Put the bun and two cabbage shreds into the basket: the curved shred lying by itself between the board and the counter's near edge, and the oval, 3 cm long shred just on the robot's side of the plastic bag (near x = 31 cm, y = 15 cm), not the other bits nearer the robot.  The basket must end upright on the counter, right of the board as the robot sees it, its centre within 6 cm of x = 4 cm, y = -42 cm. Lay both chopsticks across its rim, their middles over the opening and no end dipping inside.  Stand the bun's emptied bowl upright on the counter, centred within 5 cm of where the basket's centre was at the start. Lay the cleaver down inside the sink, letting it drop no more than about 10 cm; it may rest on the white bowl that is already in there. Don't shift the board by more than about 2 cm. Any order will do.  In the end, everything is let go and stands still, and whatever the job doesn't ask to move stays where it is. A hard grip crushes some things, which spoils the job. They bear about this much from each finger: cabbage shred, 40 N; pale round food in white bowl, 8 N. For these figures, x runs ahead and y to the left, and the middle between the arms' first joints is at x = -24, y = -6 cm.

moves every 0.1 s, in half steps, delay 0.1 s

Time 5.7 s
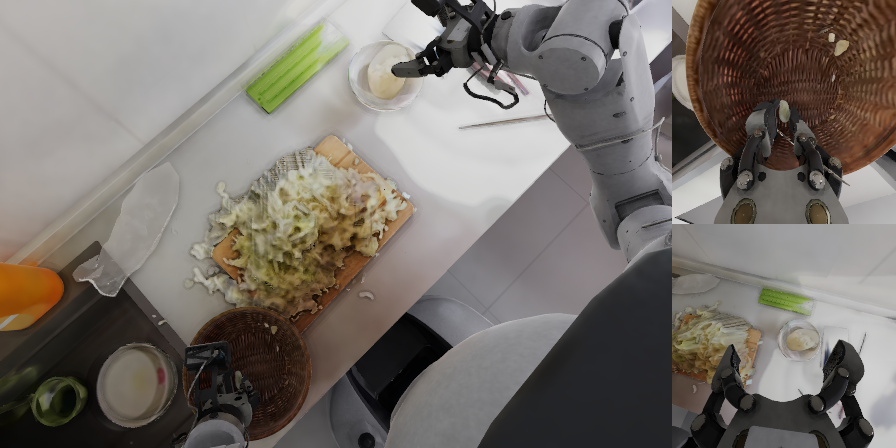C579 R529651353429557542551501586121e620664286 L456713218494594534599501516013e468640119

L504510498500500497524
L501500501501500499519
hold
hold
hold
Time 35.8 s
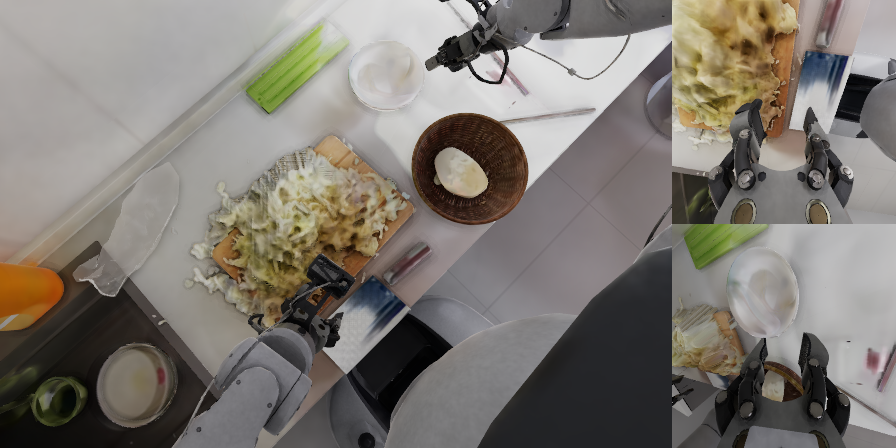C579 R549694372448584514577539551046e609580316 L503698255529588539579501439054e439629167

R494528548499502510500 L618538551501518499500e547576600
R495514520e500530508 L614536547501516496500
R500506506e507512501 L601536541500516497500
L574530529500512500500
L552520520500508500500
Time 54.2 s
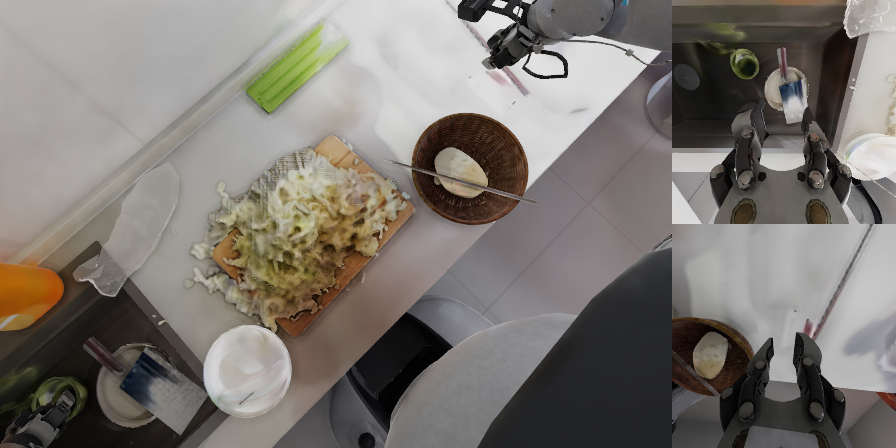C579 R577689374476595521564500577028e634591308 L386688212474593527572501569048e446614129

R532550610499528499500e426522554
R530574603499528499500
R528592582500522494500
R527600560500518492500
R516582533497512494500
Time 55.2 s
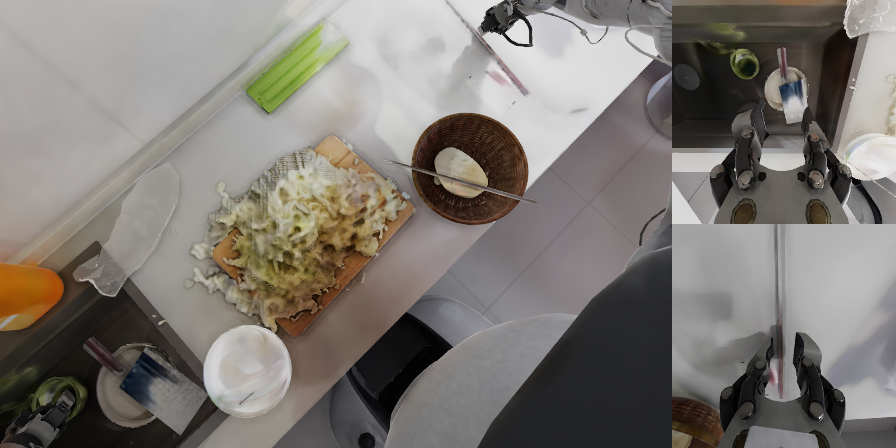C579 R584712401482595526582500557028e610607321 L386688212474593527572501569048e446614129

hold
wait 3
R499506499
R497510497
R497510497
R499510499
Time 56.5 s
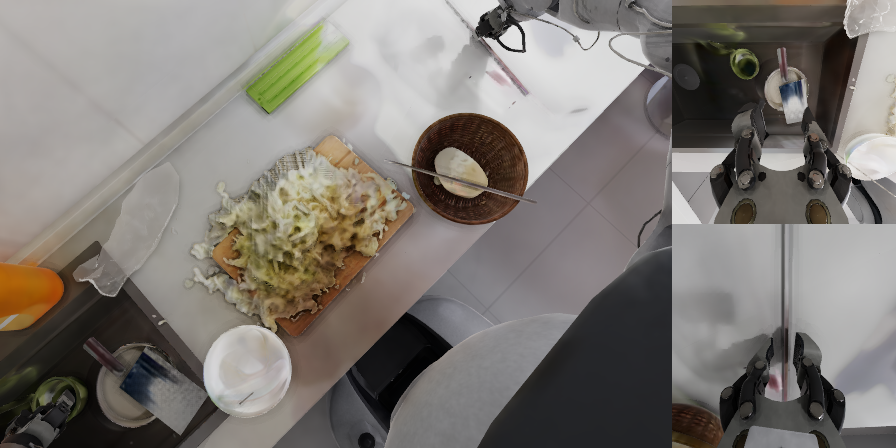C579 R582716400481595525582501557028e607609322 L386688212474593527572501569048e446614129

R500508500
R503512500
R503510500
R501508501
R501508501
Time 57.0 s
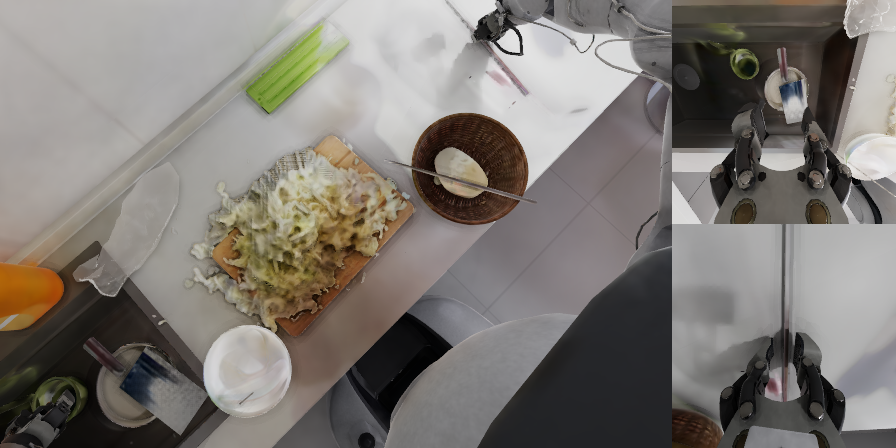C579 R582718400482595525582500557028e605610322 L386688212474593527572501569048e446614129

R500510500
R500510500
R500500500
R500500500
hold
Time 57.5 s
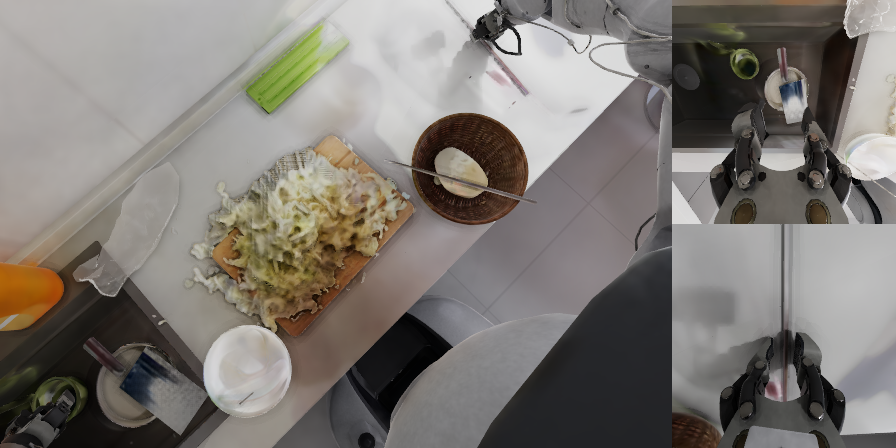C579 R582718401482595526582500557028e605611322 L386688212474593527572501569048e446614129

hold
R501502499501500501472
R501502499501500501472
R504500498500500500485
hold
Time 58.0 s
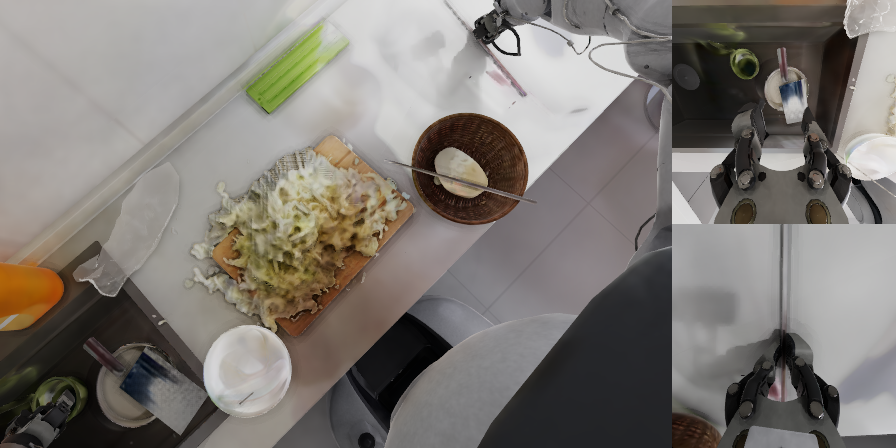C579 R581718401481595526582501557005e605610322 L386688212474593527572501569048e446614129

hold
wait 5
R499474499
R497446494
R491412478501498501496
R487392461500496503496
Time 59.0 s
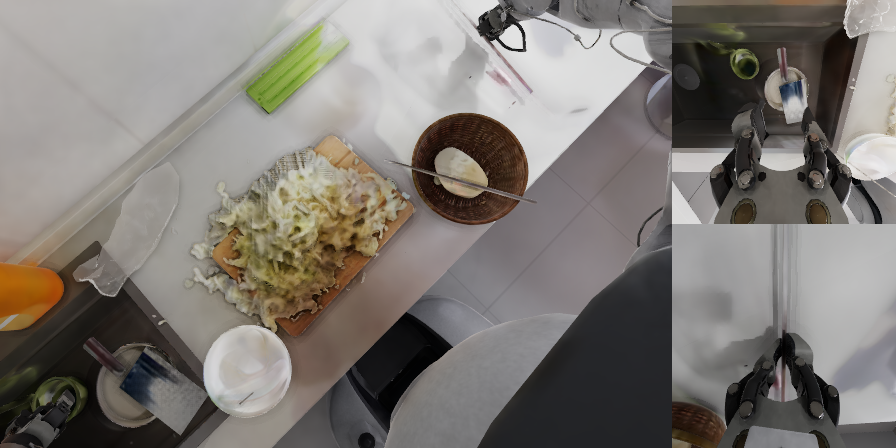C579 R583710398483595526581498558005e612603320 L386688212474593527572501569048e446614129

R474406425500482506496
R467428397500470506496
R463448374497466506496
R462452376500468506496
R462462373502468507496e565474443
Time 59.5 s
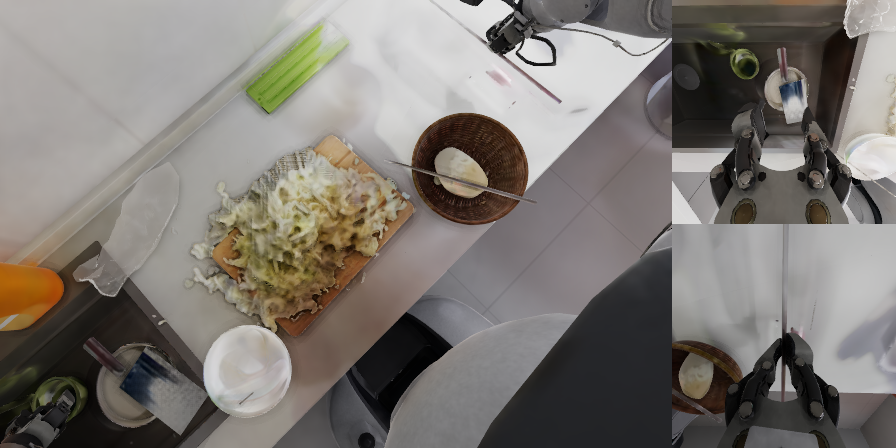C579 R578694372478595520565499576005e632589309 L386688212474593527572501569048e446614129

R465468373500466506496e535450453
R469480371500466503496
R476488372503466500496
R479496369501466499496
R480498371499468499496
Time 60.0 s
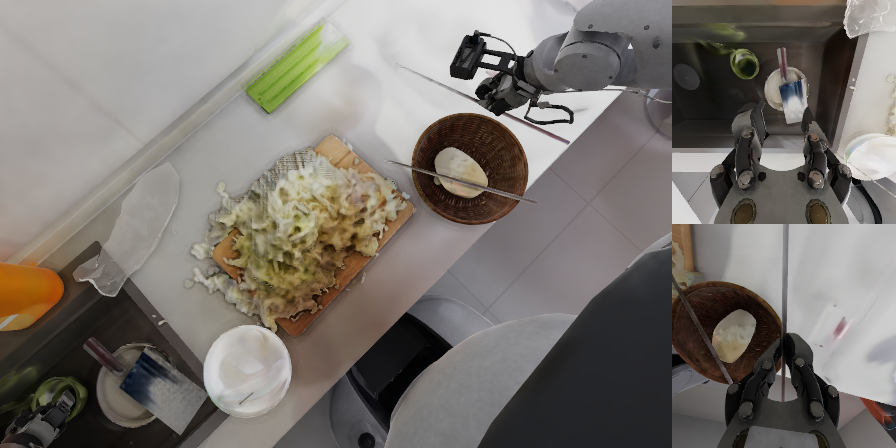C579 R570690339470594513539500592005e638580300 L386688212474593527572501569048e446614129

R486522409499478499496
R492544444499488499496
R497548470
R498540485
R500522497500500500524
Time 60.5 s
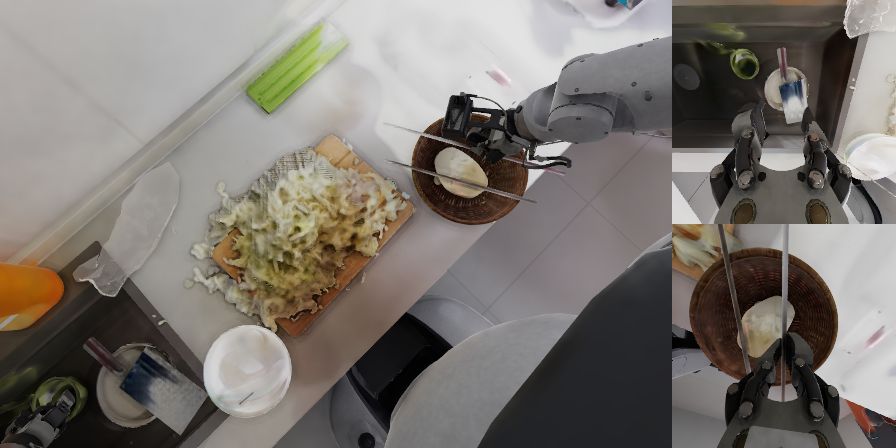C579 R567698325469595509528500596005e638579301 L386688212474593527572501569048e446614129

R500506500500502500524
R500500503500502500518
hold
hold
hold
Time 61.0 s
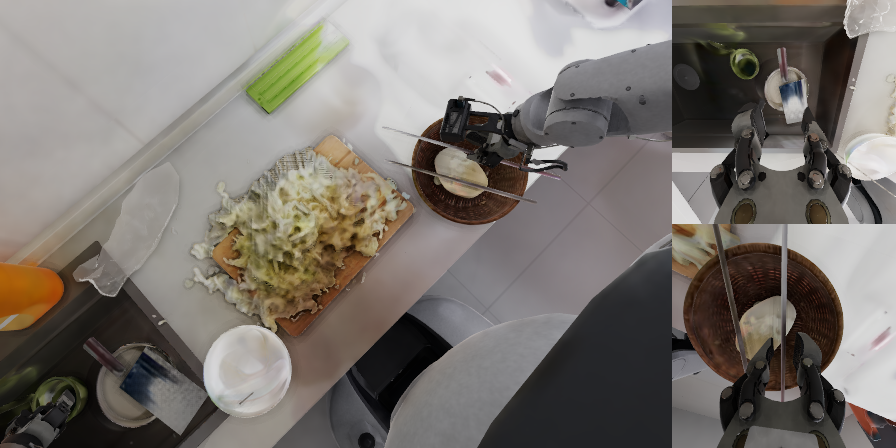C579 R567699325469595509529500596028e638579300 L386688212474593527572501569048e446614129

R500472503
R502446504501500501500
R517422535
R533414562503500503500
R549432604506502503500
R559454622506502503500
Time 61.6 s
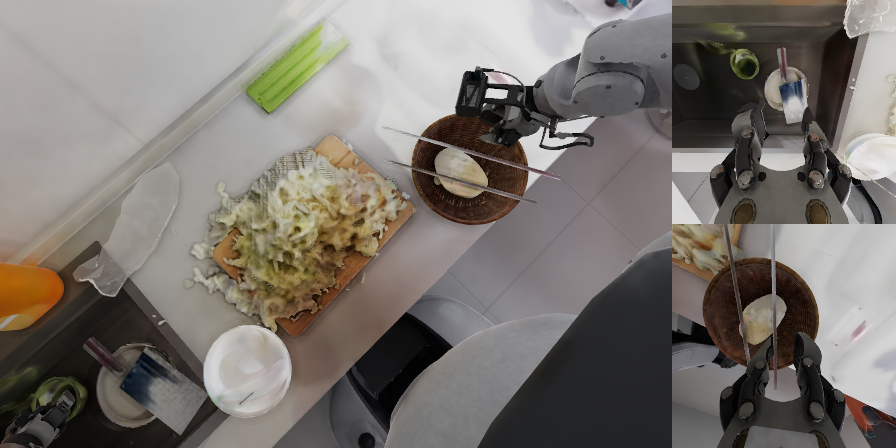C579 R572683334467594508527502596028e638571295 L386688212474593527572501569048e446614129

R562466627506502503500
R561468626506502503500
R556472614e512538519
R551474604501502501500e512544522
R533480579
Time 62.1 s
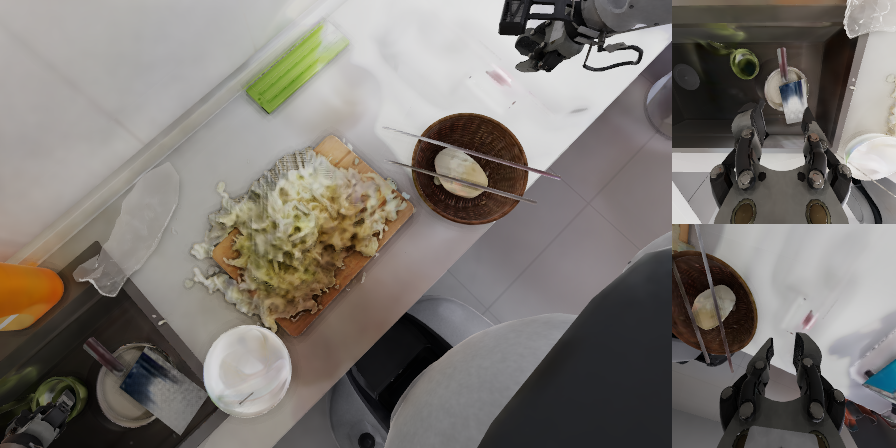C579 R586675363465593510527500596028e639574296 L386688212474593527572501569048e446614129

R525488558
R512496525
R505500510
hold
hold
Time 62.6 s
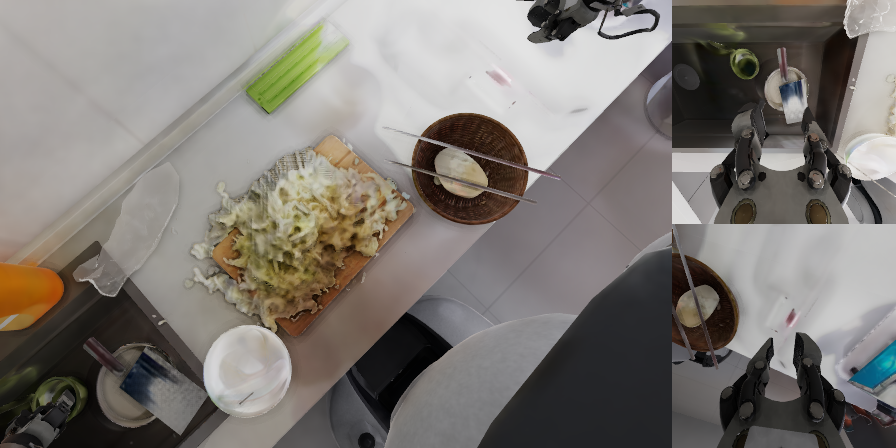C579 R590673371464593511528500596028e639578299 L386688212474593527572501569048e446614129

hold
hold
hold
hold
hold
